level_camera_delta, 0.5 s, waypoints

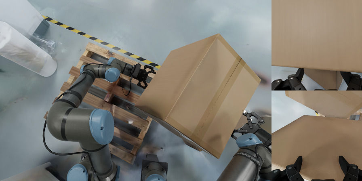R 436 769 33, -48 55 68, -64 31 -71, 88. L 79 922 271, 91 24 -34, -37 12 -92, 88. Camera 1326, -5 97 22, 100 6 0

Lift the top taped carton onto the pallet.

R466494516502500500500 L471499515500500500500
